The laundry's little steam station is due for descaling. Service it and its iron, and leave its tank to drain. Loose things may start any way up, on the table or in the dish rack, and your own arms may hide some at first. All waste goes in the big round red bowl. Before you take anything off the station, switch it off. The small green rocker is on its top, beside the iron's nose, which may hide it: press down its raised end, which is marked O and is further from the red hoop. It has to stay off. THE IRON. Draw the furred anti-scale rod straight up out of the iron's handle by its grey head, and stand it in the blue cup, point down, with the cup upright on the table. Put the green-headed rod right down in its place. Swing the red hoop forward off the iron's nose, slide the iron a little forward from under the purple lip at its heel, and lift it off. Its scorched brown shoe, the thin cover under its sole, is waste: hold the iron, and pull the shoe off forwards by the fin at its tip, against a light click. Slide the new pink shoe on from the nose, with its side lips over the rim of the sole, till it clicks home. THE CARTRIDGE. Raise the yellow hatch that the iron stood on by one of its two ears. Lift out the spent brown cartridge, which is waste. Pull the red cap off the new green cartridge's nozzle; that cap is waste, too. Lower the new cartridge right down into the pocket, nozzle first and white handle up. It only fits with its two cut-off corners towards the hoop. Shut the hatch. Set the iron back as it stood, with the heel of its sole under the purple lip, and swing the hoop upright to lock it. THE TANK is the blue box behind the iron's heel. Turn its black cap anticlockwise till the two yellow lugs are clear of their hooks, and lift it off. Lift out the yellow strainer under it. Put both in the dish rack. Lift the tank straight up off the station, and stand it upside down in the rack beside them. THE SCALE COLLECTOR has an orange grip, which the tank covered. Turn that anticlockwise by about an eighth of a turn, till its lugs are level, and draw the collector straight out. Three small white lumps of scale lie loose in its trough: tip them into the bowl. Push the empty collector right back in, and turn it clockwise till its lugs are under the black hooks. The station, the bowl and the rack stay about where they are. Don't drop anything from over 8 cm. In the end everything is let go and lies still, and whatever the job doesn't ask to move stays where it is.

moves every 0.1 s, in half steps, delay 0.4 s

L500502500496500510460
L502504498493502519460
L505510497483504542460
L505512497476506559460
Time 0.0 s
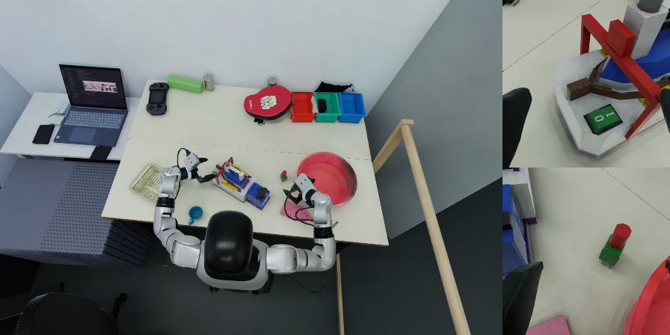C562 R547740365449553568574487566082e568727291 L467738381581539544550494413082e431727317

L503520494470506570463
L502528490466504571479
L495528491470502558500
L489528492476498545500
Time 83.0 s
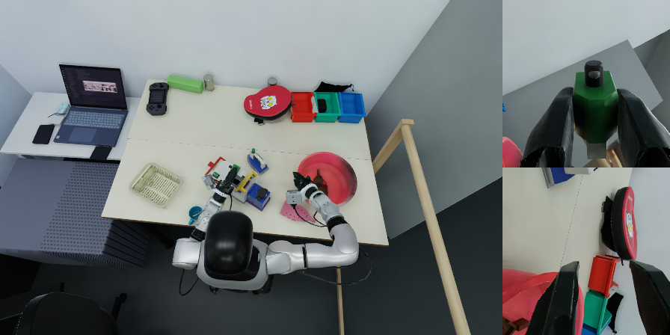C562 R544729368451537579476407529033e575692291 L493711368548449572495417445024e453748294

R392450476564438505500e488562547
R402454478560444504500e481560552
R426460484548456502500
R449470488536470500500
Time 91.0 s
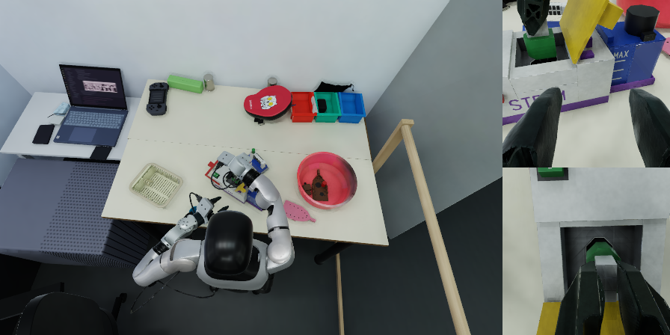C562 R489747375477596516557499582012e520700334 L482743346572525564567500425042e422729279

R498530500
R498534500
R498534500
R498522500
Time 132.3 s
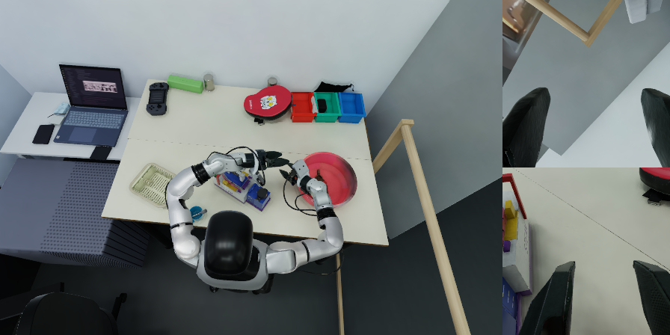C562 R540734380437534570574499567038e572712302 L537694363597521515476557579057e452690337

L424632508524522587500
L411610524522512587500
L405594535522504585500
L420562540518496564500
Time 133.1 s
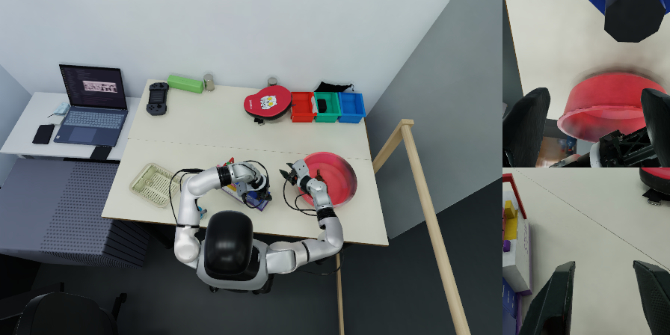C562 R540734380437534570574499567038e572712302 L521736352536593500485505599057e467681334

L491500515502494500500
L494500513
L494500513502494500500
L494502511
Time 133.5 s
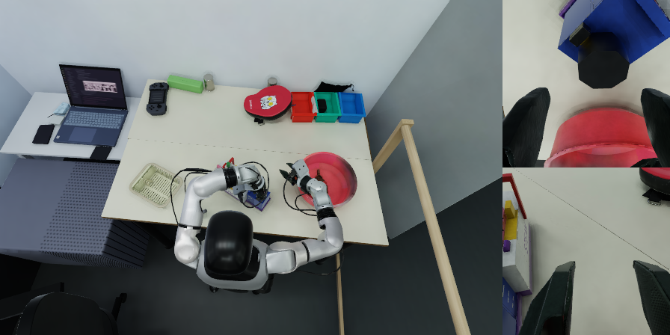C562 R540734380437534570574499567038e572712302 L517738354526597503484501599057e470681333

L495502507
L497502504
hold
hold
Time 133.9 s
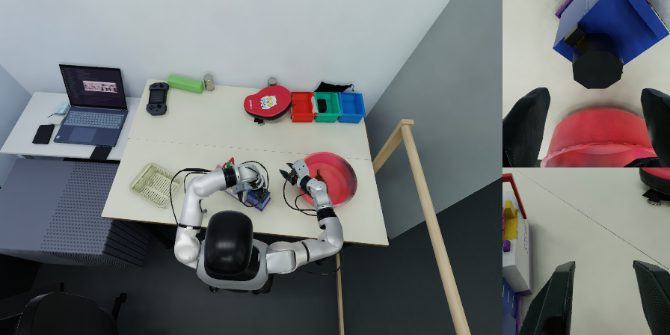C562 R540734380437534570574499567038e572712302 L517738355526597505482500598057e470681333

hold
hold
L502512498
L505524497
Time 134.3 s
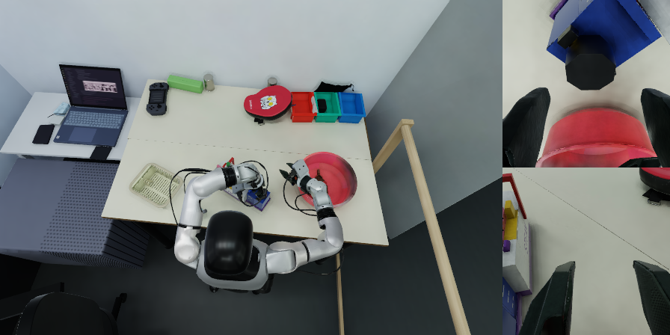C562 R540734380437534570574499567038e572712302 L517738356525597506481499598057e470681334

L511538498498502500500
L514542498
L514540502
L511532508
L507518505504500499466
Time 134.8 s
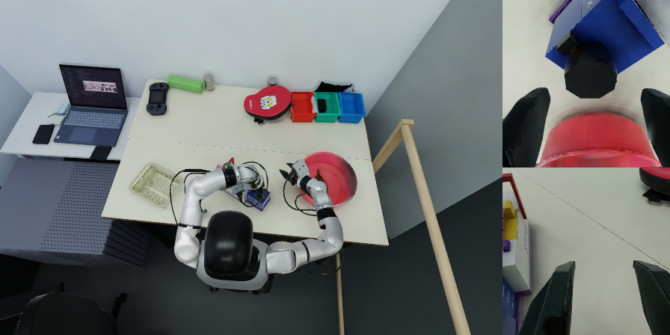C562 R540734380437534570574499567038e572712302 L517741355525597505481500598057e470683334

L505506505502500498466
L502500502502500500479
L502500500500502500487
L502500500500502500487
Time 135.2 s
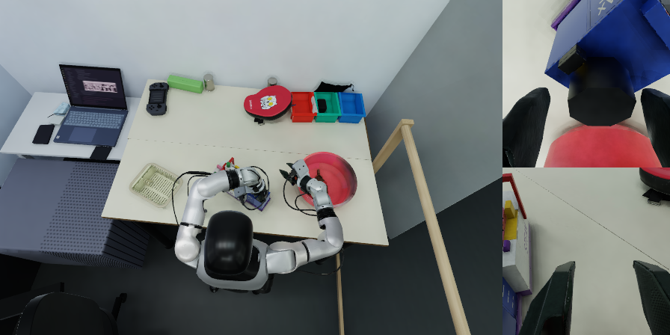C562 R540734380437534570574499567038e572712302 L518748355525597503481502598051e472687335

L502498500502502500487
hold
hold
hold
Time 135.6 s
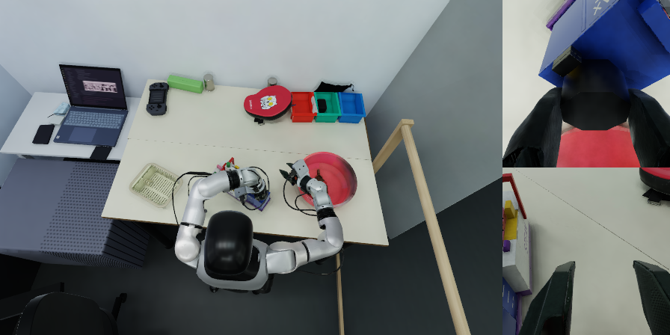C562 R540734380437534570574499567038e572712302 L519748355525597504481501598038e472688335

hold
L502500498500490500490
L502500498500478500490
L500500498498458498490
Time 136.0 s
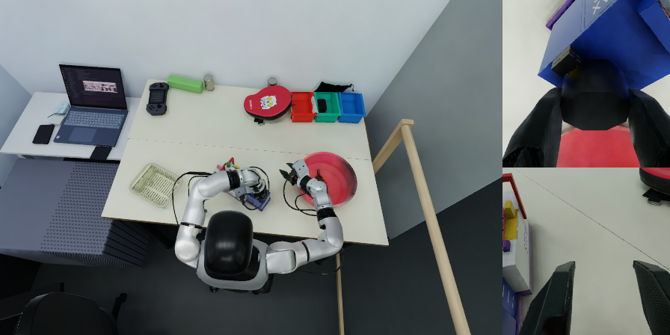C562 R540734380437534570574499567038e572712302 L519748355525597504481501598038e472688335

L500500498496446497490
L500500498496438497490
L500500500496434497490
L503500494495434495490
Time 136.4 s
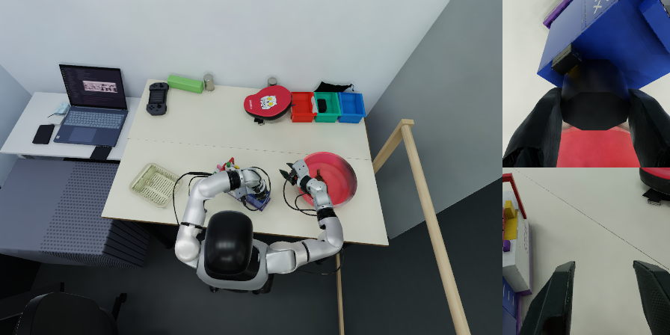C562 R540734380437534570574499567038e572712302 L519748356524597508474499597038e473688335

L501500496495432495490
L501500496494444497490
L501500496494456497490
L501502496496476499490
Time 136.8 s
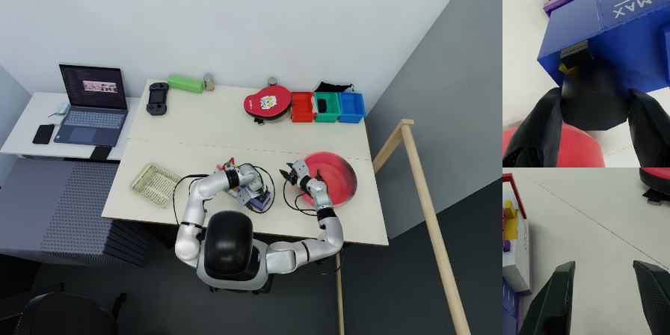C562 R540734380437534570574499567038e572712302 L519748356520597517442498582038e472691336

L501502494496488497490
L501502494
L501502496
hold
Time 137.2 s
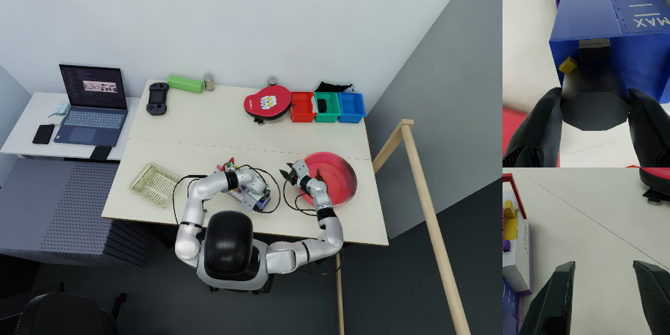C562 R540734380437534570574499567038e572712302 L519748356515596522419499559038e471692336

L501500496
hold
hold
hold
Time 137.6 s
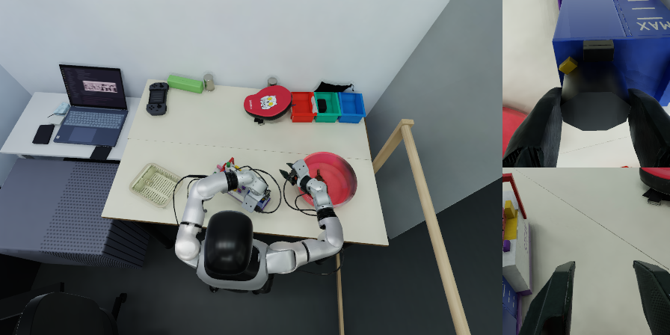C562 R540734380437534570574499567038e572712302 L519748356515596522419499558038e471692337

hold
hold
L500482500
L500464500
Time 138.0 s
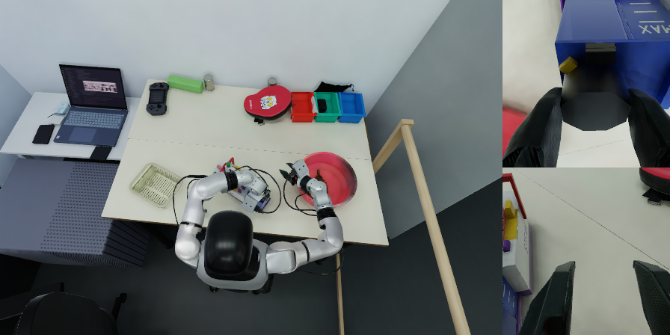C562 R540734380437534570574499567038e572712302 L519748356515597521418501558038e470692337

L492450501498494500490
L484448501497486495490
L455460501494462489490
L436472497491444482490
L418482494487426478490
L414490492486420475490
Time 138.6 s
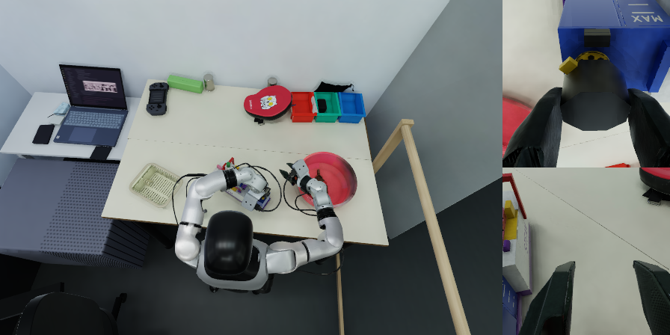C562 R540734380437534570574499567038e572712302 L518742356515597520417501555038e468690336

L412492492486416475490
L412494493487414478490
L410494495489412480490
L412496495489414482490
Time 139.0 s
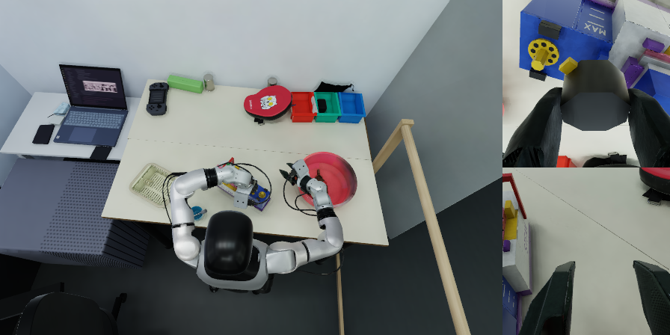C562 R540734380437534570574499567038e572712302 L504738357517596521403513521038e453688336

L409498499489412482490
L407500499488412484490
L405502500488410484490
L407502501490412486490
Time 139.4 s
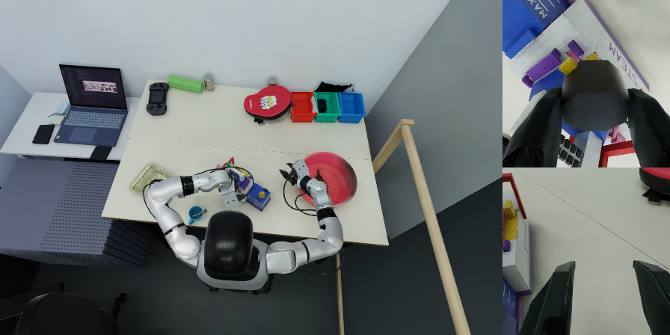C562 R540734380437534570574499567038e572712302 L487737357517596523409524467038e436689330

L406504503490410488490
L406506505490410488490
L404510504490410488490
L400510506489408490490
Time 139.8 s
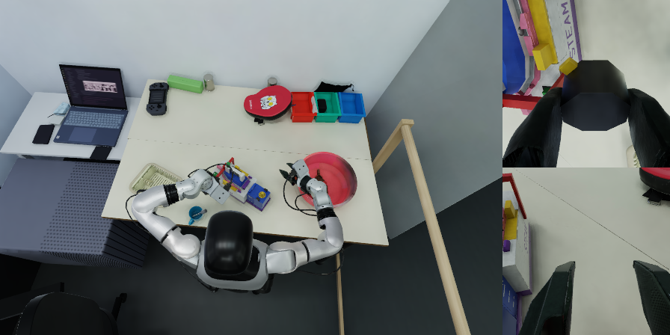C562 R540734380437534570574499567038e572712302 L467737357512596524449527418038e425689320

L400510506489408492490
L399510508487406492490
L397514507487406492490
L395516507487406494490
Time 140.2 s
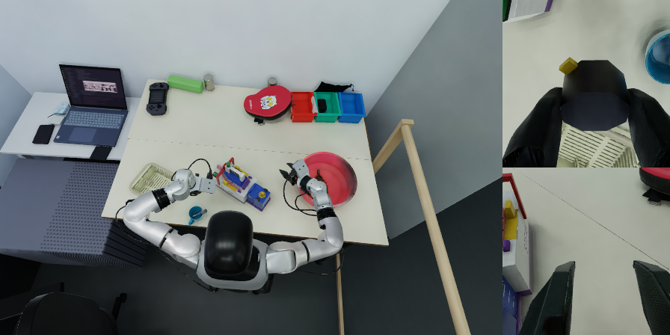C562 R540734380437534570574499567038e572712302 L450739357505598521501521402038e421690315

L394516505487406494490
L392516504487406494490
L400522502485410493490
L401524500485414495490
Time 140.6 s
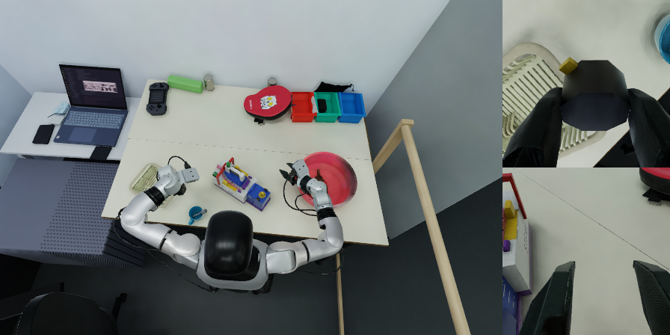C562 R540734380437534570574499567038e572712302 L436741357501599514548512413038e420691313

L419522497486434498490
L430516494489450502490
L459510493493474503490
L475506494497488506490
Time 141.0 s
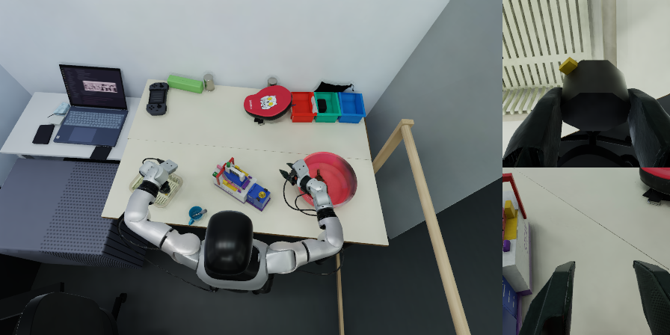C562 R540734380437534570574499567038e572712302 L418745359501600504589501455038e422694317

L483502493497496506490
L488502496
L490500496
L490500496
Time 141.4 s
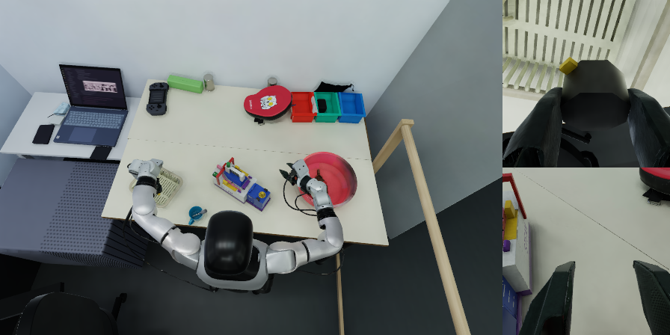C562 R540734380437534570574499567038e572712302 L411747359502600501597498475038e424696321

L494500499
hold
hold
hold
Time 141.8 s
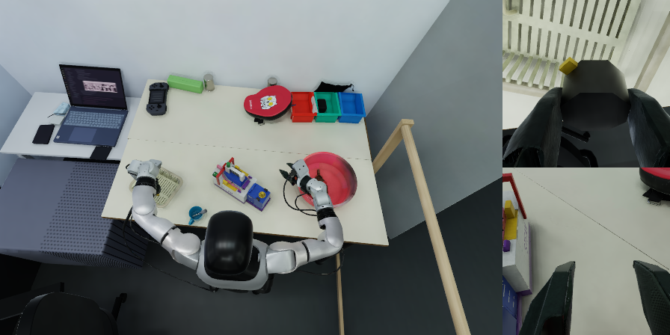C562 R540734380437534570574499567038e572712302 L410747358501600500597499476038e424696321

hold
hold
L502516498
L502534498502498500490
